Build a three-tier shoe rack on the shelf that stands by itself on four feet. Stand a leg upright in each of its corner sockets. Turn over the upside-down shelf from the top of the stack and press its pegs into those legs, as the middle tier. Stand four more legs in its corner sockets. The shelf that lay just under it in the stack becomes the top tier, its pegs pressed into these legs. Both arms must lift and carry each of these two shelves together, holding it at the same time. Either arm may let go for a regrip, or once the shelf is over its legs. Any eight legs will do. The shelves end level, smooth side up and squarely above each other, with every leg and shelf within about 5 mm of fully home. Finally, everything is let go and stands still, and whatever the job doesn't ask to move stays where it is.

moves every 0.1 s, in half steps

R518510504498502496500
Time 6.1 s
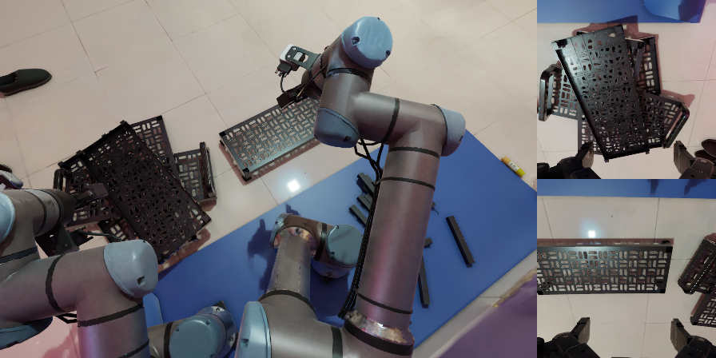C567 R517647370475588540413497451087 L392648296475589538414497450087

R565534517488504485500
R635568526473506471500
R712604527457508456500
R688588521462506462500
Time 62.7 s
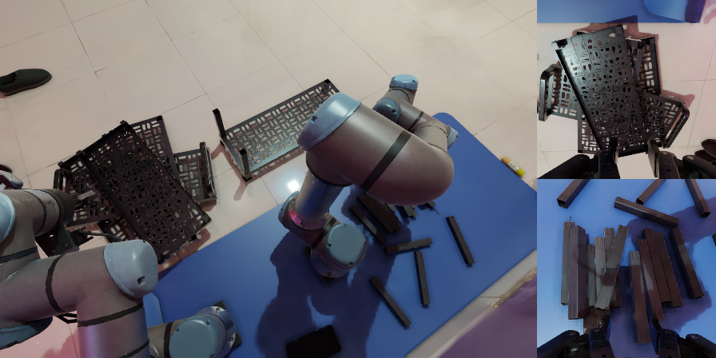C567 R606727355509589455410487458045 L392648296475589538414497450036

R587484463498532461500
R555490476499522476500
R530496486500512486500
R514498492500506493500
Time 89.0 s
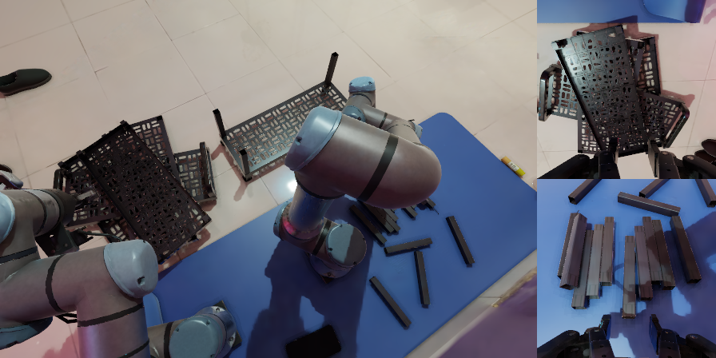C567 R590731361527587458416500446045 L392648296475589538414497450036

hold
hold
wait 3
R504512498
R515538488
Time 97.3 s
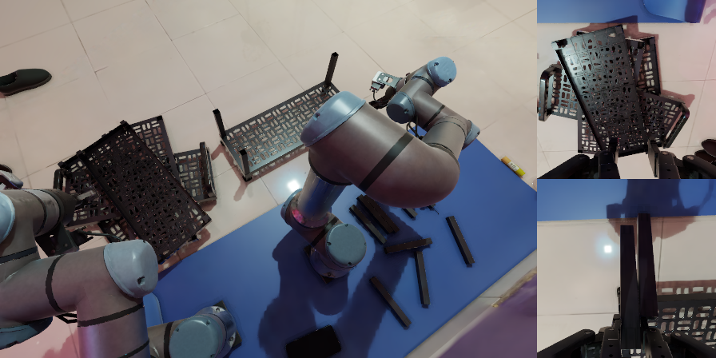C567 R596710413477590538412497453022 L392648296475589538414497450036

R512436635576490545490
R520424619576492541490
R527420600572492536490
R530422580565494529490
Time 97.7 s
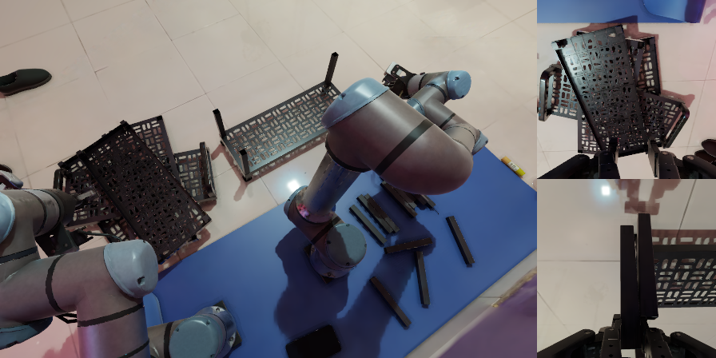C567 R598701428461568562414497449022 L392648296475589538414497450036

R530430561553496524490
R524446541539498517490
R517466525526498511490
R510480514515500507490
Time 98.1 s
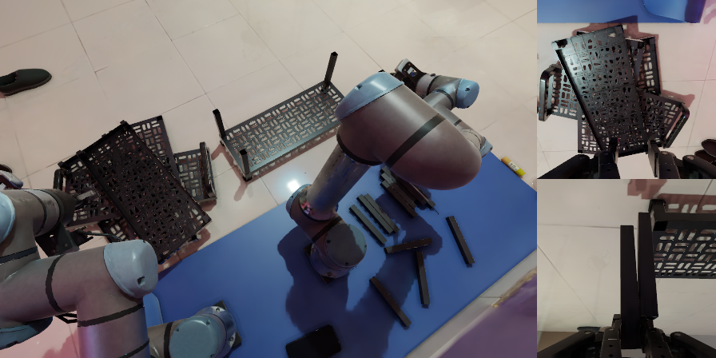C567 R600695434455553572415499448022 L392648296475589538414497450036

R506492506508500503490
R503496502
hold
hold
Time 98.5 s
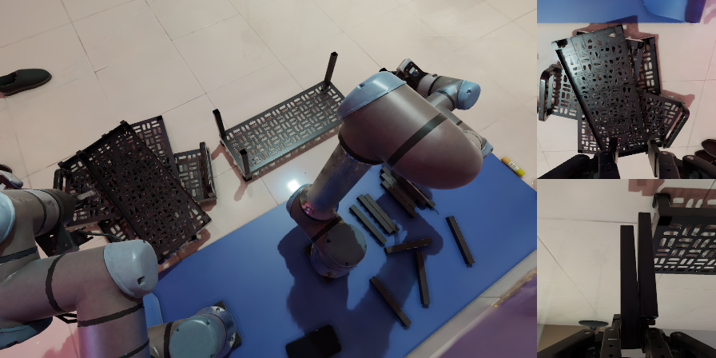C567 R601693435455550574415500448022 L392648296475589538414497450036

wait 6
R496506507492500505490
R485520521474500512490
R468534536450500520490
R449542544427500525490
R437542541419498525490
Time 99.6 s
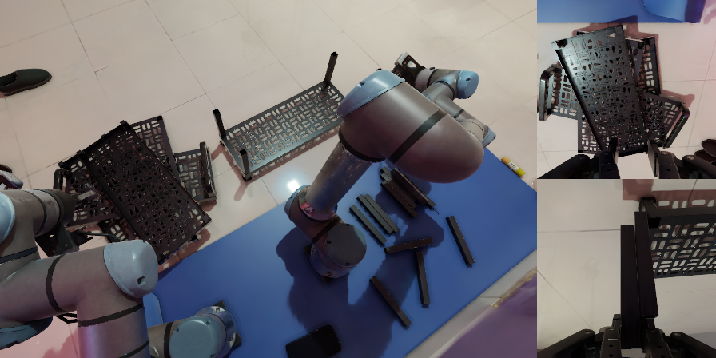C567 R598697438451559564415485449022 L392648296475589538414497450036

R438534532428498521490
R452522520447498514490
R468512510467500508490
R482506505483500504490
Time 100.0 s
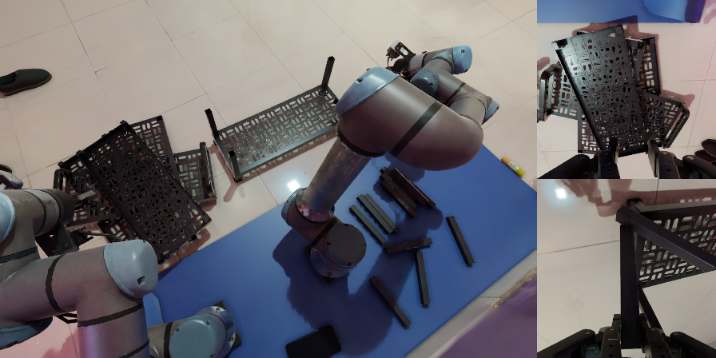C567 R593700441446569549417468454022 L392648296475589538414497450036

R491502504492500502490
R494500501
hold
hold
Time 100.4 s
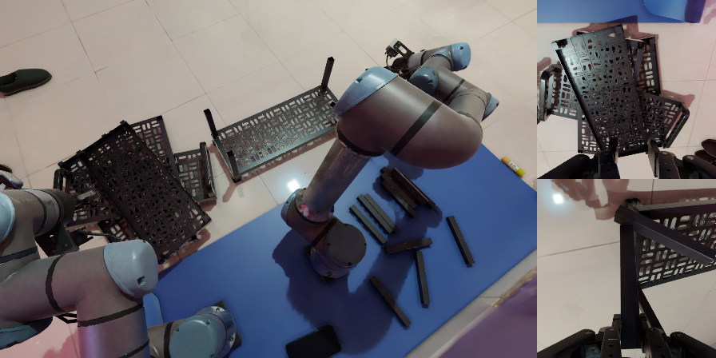C567 R592701441446570546417465455022 L392648296475589538414497450036

hold
hold
hold
hold
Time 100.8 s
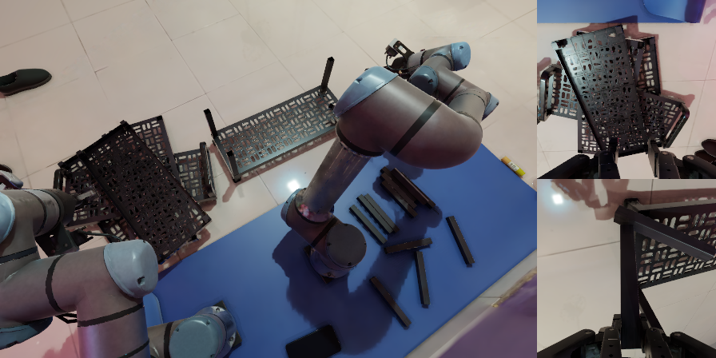C567 R591701441446570546418465455022 L392648296475589538414497450036

hold
R500506500
R500510500
R500514500
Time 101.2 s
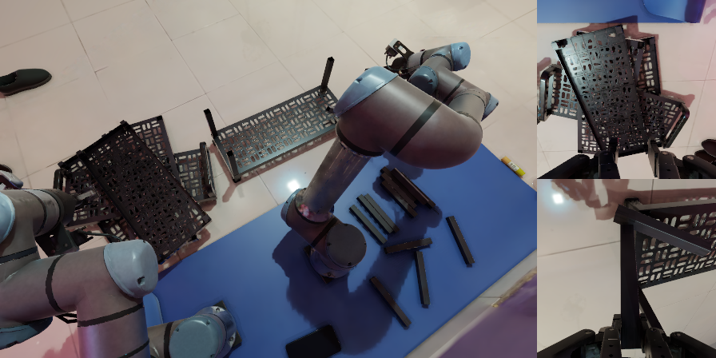C567 R591701441446570546418465455022 L392648296475589538414497450036

R500516500
R501514498
R501512498
R500508500
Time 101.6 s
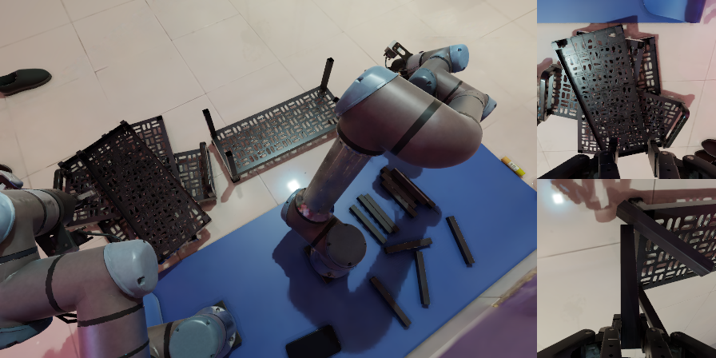C567 R591702441446570546418465455022 L392648296475589538414497450036

R502506501
R502504504
R503502507
R502500504503500499490
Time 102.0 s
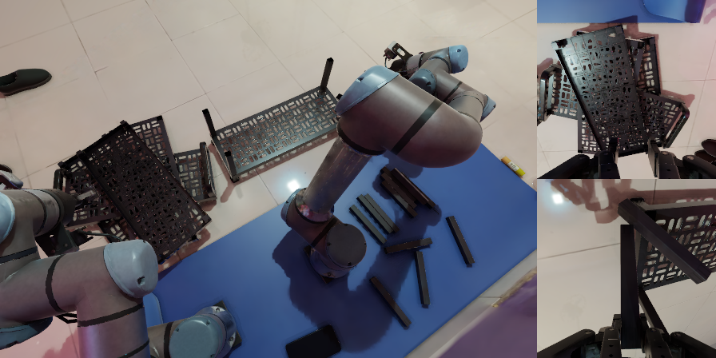C567 R592703442445570546418465455022 L392648296475589538414497450036

R502498504506500499490
R499494497511500497490
R497494489517500496490
R496490481522500495490
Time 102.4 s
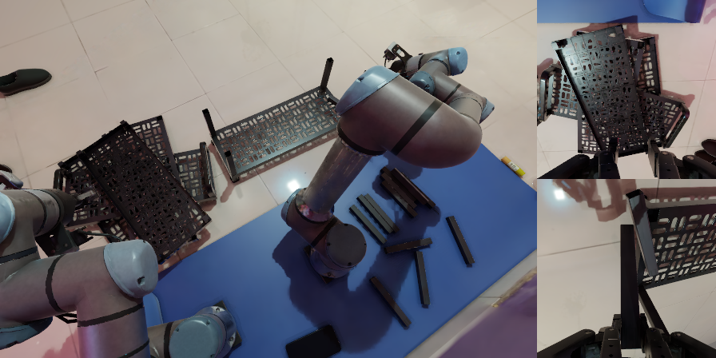C567 R591703441446569549417468454022 L392648296475589538414497450036

R496488476526500493490
R496490476523500493490
R496490476522500495490
R497490479520500494490
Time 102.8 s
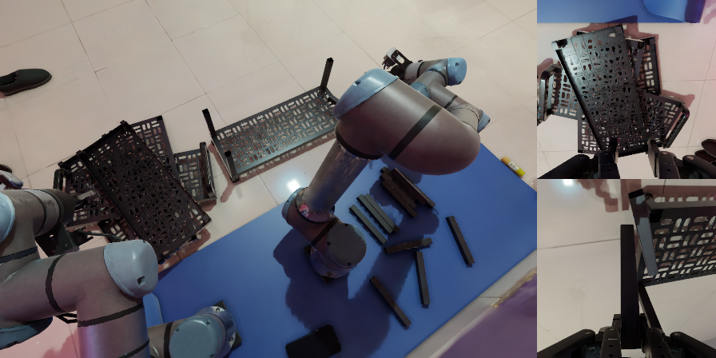C567 R591702439447565554417473451022 L392648296475589538414497450036

R497492479519500496490
R497492482517500496490
R497494482517500496490
R498494485515500495490
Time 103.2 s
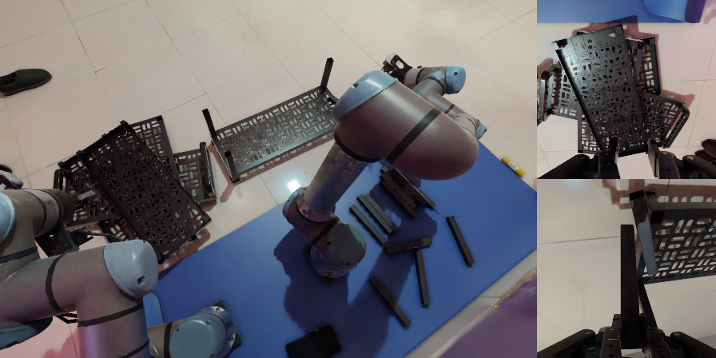C567 R590702437448562559416479449022 L392648296475589538414497450036

R498496485514500497490
R498496485514502497490
R499496487512502496490
R499496490509502496490
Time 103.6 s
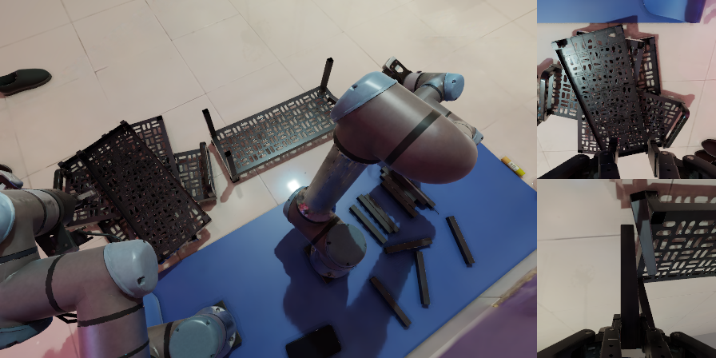C567 R590701435449559563416483449022 L392648296475589538414497450036

R499496490508500498490
R499498490508500498490
R499498490508500498490
R500498493508500498490
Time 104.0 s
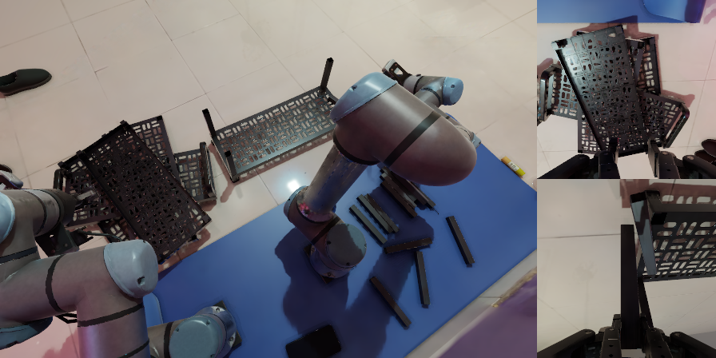C567 R589701434450557565416485448022 L392648296475589538414497450036

R500498493508500498490
R500498493508500498490
R500498493507500497490
R500498493507500497490
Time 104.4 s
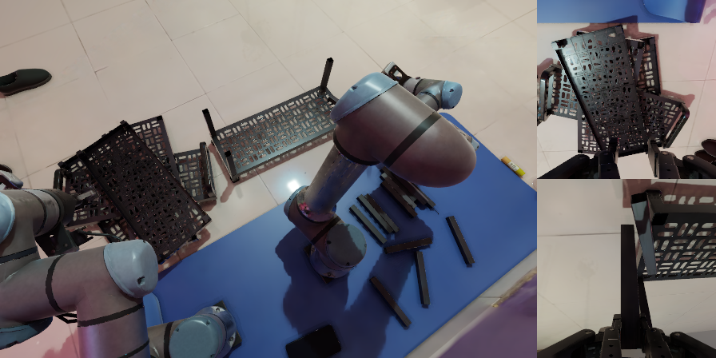C567 R589702433450555567416487448022 L392648296475589538414497450036

R500500493507500497490
R500500493507500497490
R500500493507500497490
R500500493506500499490
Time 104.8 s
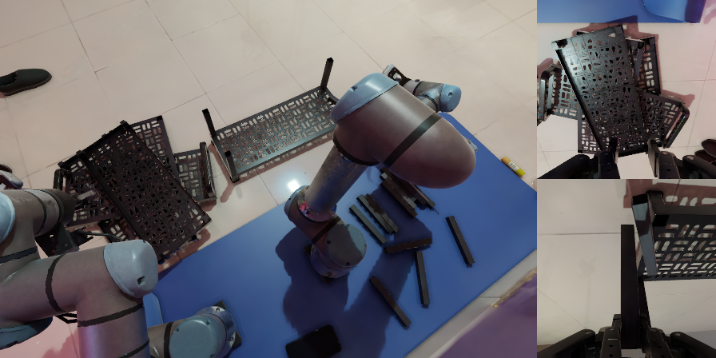C567 R589702432451554568416490447022 L392648296475589538414497450036

R500500493506500499490
R500500496
R500498496
hold
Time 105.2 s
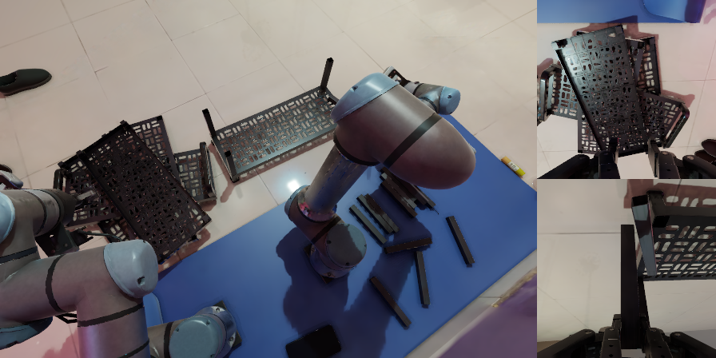C567 R589702431451553569416491447022 L392648296475589538414497450036

hold
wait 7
R505502496
R507504493503500499490
R509504489
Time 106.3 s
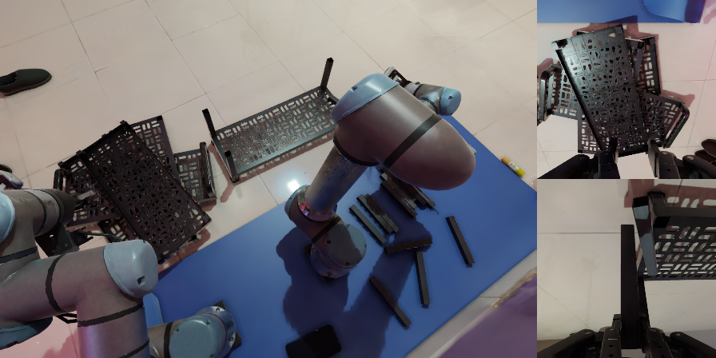C567 R589702431451553569416491447022 L392648296475589538414497450036

R510504488504500500490
R510504485
R507504488
R506504490503500499490
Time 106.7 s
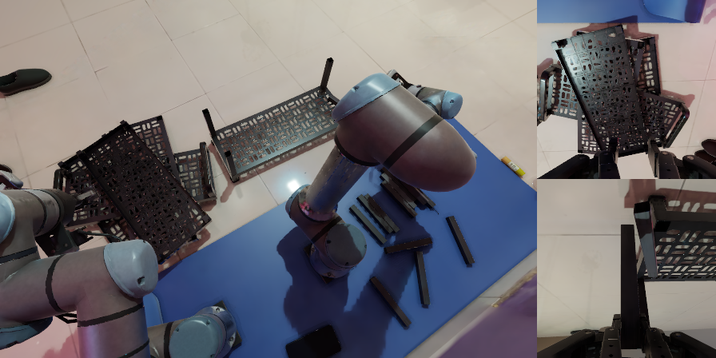C567 R591702429451552570416492447022 L392648296475589538414497450036

R506504490
R505506492503500499490
R504506490
R504506490503500499490
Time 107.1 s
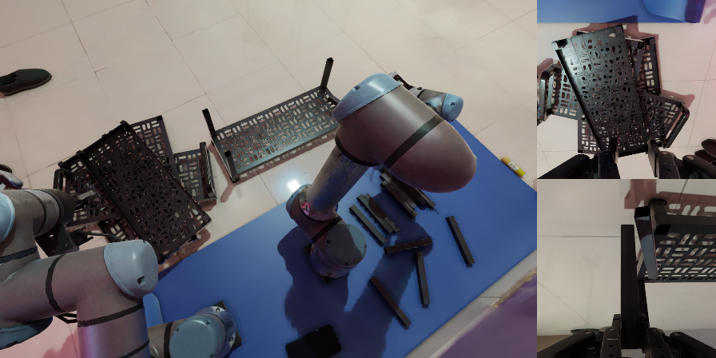C567 R591703428451551571416493447022 L392648296475589538414497450036

R503504492
R501504494
R499504497
R497504498503500499490
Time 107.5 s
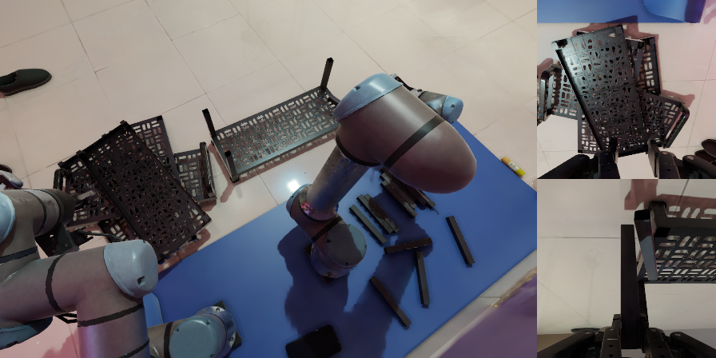C567 R592703427451551571416494447022 L392648296475589538414497450036

R497506498
R496506500
R496508500
R496508500
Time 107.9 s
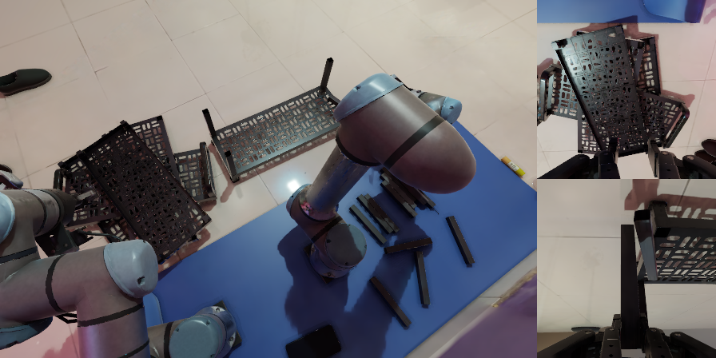C567 R591703427452550572416495447022 L392648296475589538414497450036

R496510500
R496508500
R497508501
R497508501
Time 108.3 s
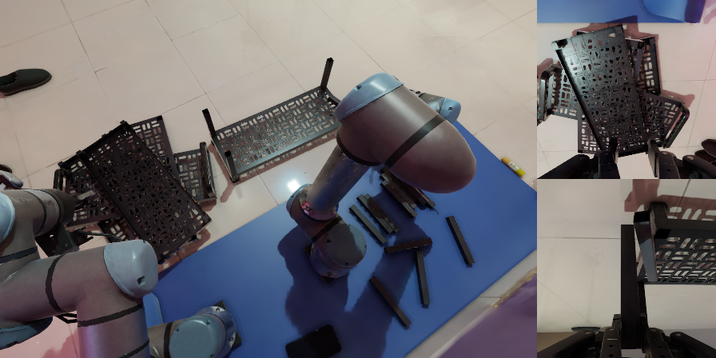C567 R591704427452550572415495447022 L392648296475589538414497450036

R497508501
R497506501
R497506501
R497504501
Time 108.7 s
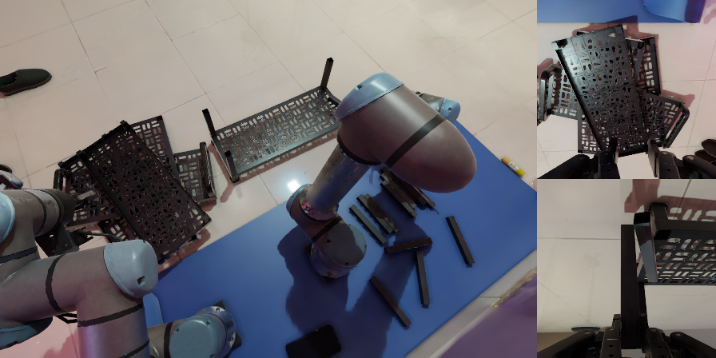C567 R591705427452550572415495447022 L392648296475589538414497450036

R497504501
R497502501
hold
R497500501500500500515
R500500500500500500515
R500500500500500500515
